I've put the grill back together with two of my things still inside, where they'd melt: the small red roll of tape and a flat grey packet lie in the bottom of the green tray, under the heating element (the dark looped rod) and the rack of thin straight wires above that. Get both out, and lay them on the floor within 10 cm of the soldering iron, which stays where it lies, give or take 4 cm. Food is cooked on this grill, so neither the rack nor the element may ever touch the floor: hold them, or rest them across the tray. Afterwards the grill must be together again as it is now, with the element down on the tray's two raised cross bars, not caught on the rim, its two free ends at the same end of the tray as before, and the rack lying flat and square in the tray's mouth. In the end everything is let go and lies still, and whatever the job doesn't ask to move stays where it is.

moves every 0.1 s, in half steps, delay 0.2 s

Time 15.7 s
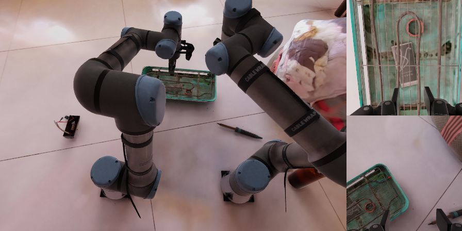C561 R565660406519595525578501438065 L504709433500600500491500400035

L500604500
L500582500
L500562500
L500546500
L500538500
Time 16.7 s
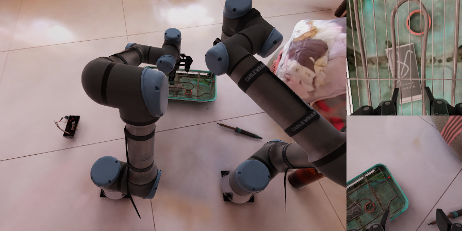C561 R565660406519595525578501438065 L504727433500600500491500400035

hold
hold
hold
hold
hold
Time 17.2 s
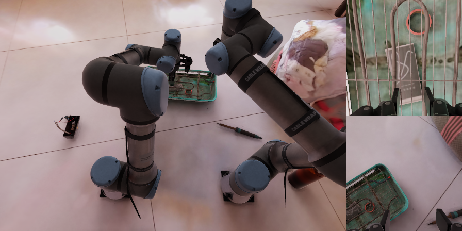C561 R565660406519595525578501438065 L504728433500600500491500400035

L500498500500498500464
L500498500500498500464
L500498500500498500464
hold
L500498500500500500468
L500498500500500500468
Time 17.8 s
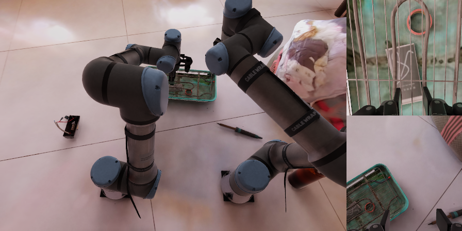C561 R565660406519595525578501438065 L504728433500600500491500400031

L500498500500500500468
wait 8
L500490500
L500480500
L500456500
L500436500
L500434500
L500436498
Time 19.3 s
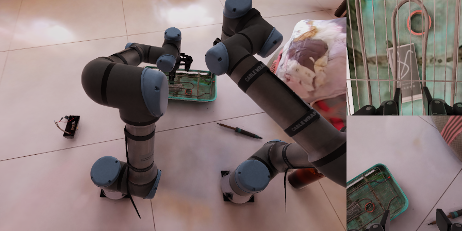C561 R565660406519595525578501438065 L504724433500600500491500400031

L500454498
L500472498
L500484500
L500494500
hold
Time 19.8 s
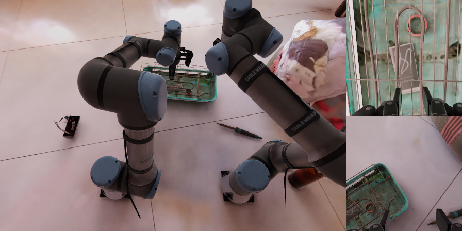C561 R565660406519595525578501438065 L504717433500600500491500400031

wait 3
L492492500
L484482499
L462462500
L442444502
R488508507498506502500 L414432503
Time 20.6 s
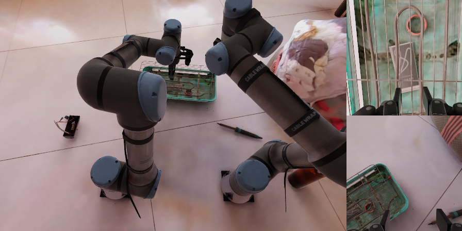C561 R565660406519595525578501438065 L503715433500600500491500400031

R477514511498512502500 L394424504
R448532527494530506500 L374432506
R422546539491544509500 L360440507
R399560550487558513500 L346458507
R383570557485566515500 L334472508
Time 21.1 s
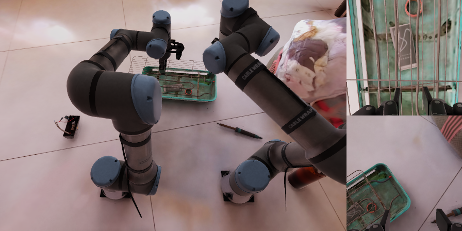C561 R562662408519596522573501432065 L488705434500600500491500400031

R376576562487572517500 L322484507
R370580566487574519500 L312492507
R370586566489574521500 L304496508
R368588566489574521500 L300498508
R370594566491574521500 L296498508
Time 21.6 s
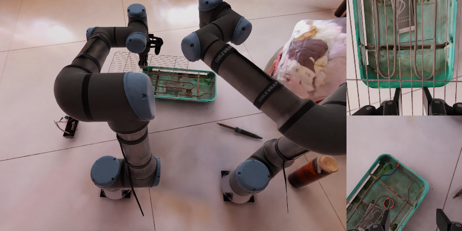C561 R544673417516598509545501411065 L462701435500600500491500400031

R370600566493572520500 L296498508
R376608564495570520500 L296498508
R382616561497566520500 L294498511
R399618550499556518500 L296500510
R416620543499546514500 L298500510
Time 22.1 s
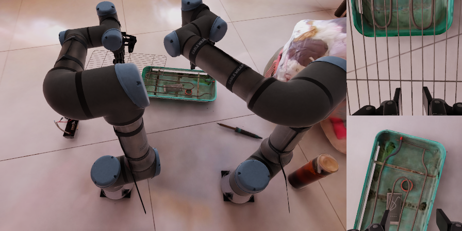C561 R525687427507600501509501400065 L432700437500600500491500400031

R442604530499532510500 L310500510
R463592518498522506500 L322500509
R479564509498512504500 L346500507
R488542505500506502500 L368502506
R494524502 L400502504
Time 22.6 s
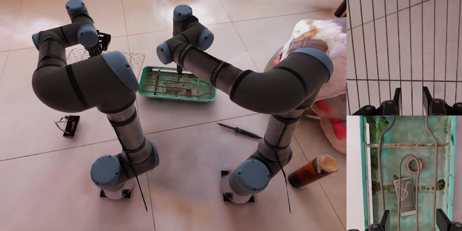C561 R515702432501600500489500401065 L403700439500600500491500400031

R496514500 L424502503
R498510500 L450502501
R500506500 L470504502
R500506500 L484504501
L492504500
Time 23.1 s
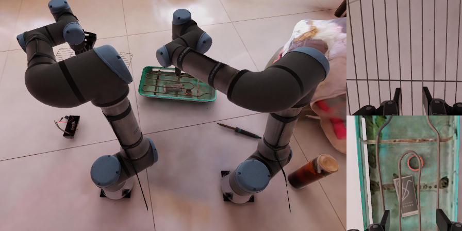C561 R514705432500600501488501401065 L391700439500600500491500400031

L496504500
hold
hold
hold
hold
hold
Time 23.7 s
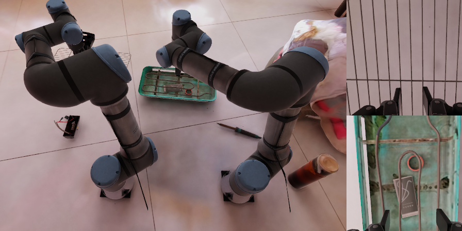C561 R514706432500600500488500401065 L389700439500600500491500400031

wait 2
R500514500
R502528500
R504570500
R506610502500502500500
R506636502
R506650502
R506638502
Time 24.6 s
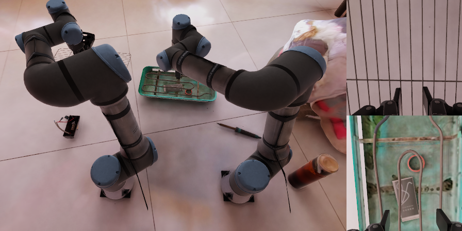C561 R514714432500600500488501401065 L390700439500600500491500400031

R504620500
R504594500
R502572500
R502546500
R502528500
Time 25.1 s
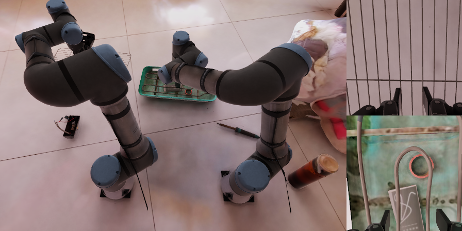C561 R515733432500600500488501401065 L389700439500600500491500400031

R502516500
R502508500
R502506500
hold
hold
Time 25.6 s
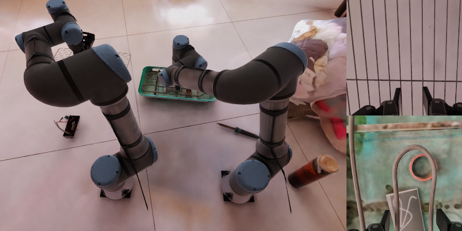C561 R515736432500600500488501401065 L390700439500600500491500400031

hold
hold
hold
R500498500500500500460
R500498500500500500460
R500498500500500500460
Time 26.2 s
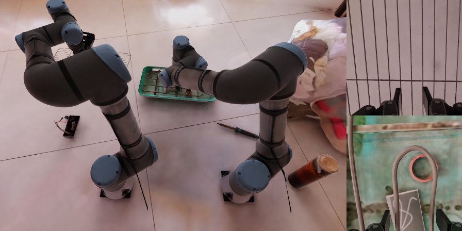C561 R515736432500600500487501401065 L390700439500600500491500400031

hold
R500498500500500500460
R500498500500500500460
R500498500500500500460
hold
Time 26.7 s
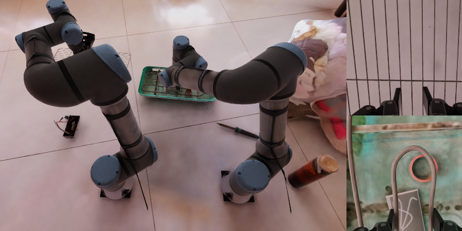C561 R515736432500600500487500401052 L390700439500600500491500400031

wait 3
R498484502
R498472502
R498446502
R498426500
R490414503500490500490
R482410507500478500490
R461432514500452500490
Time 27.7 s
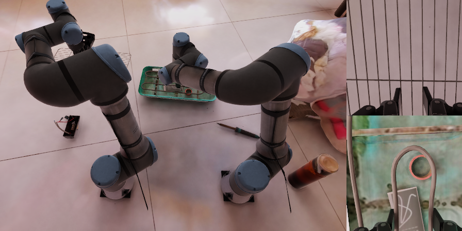C561 R515730432500600500487500401052 L390700439500600500491500400031

R439452522500428500490
R422474529500404500490
R408490534500388500490
R400498534498378500490
R396502536498374500490
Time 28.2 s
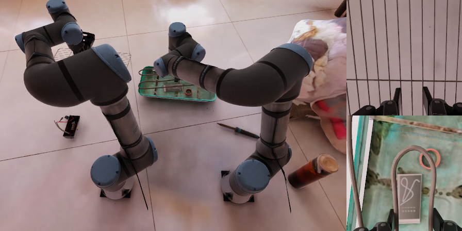C561 R507721436500600501520501402052 L390700439500600500491500400031

R392504537500372498490
R392504537500370498490
R394506537500372498490
R396506536500374498490
R408518532500388500490
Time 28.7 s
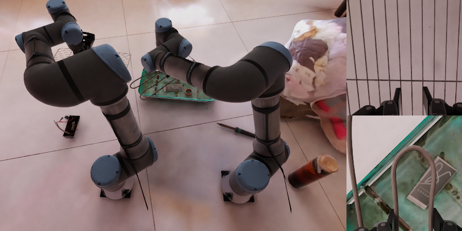C561 R492720441500600501576500435052 L390700439500600500491500400031

R420530529500402500490
R441548520500428500490
R459564513498452500490
R474564508498472500490
R484558503500484500490
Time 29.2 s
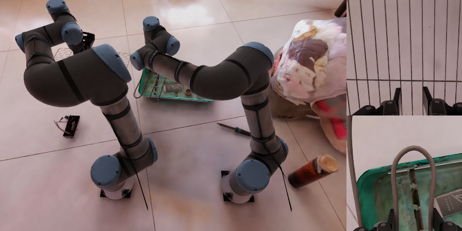C561 R480724446500600501598500481052 L390700439500600500491500400031

R490544501500492500490
R494530498
R498522498
R500514498
R500510498
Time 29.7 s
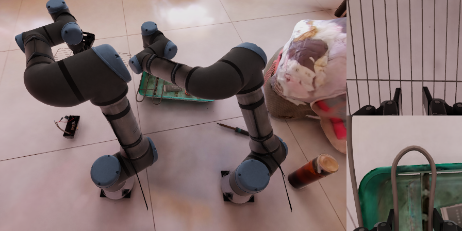C561 R478730447499600501599501487052 L390700439500600500491500400031

R500508498
R500506498
hold
hold
hold
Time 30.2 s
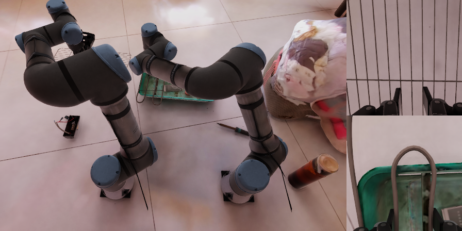C561 R478731446500600500599500487052 L390700439500600500491500400031

hold
R500498500500500500514
R500498500500500500511
R500498500500500500511
R500498500500500500511
R500498500500500500509
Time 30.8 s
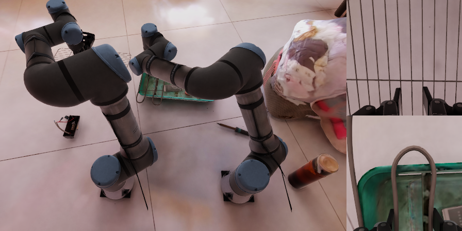C561 R478731446500600500599500487054 L390700439500600500491500400031

hold
R500480502
R498462502
R508426498500508500500
R516394495500516500500
R541400485500536500500
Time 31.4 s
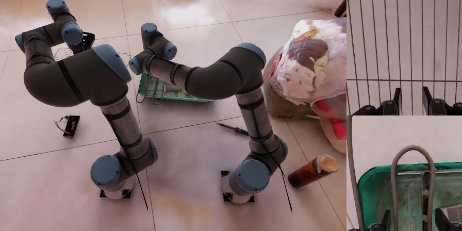C561 R478729446500600500599500487063 L390700439500600500491500400031

R565416476500556500500
R592444466500578500500
R616470457500596500500
R629486452500608500500
R637494450502616502500
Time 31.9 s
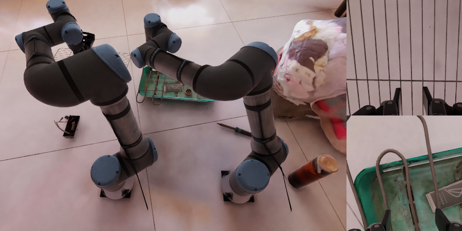C561 R487717443500600500593500462063 L390700439500600500491500400031

R641498447502620502500
R641502445502622500500
R643502445500622500500
R643504445500622500500
R633510448500614500500
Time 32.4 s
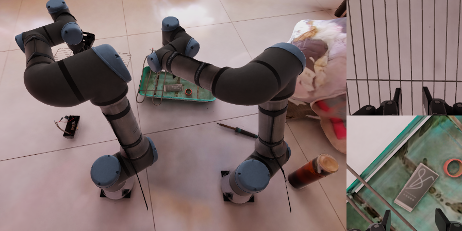C561 R507716435500600500554500416063 L390700439500600500491500400031

R625516452500606500500
R602546462500586502500
R580574469500570502500
R555582479500546502500
R533582486500528500500
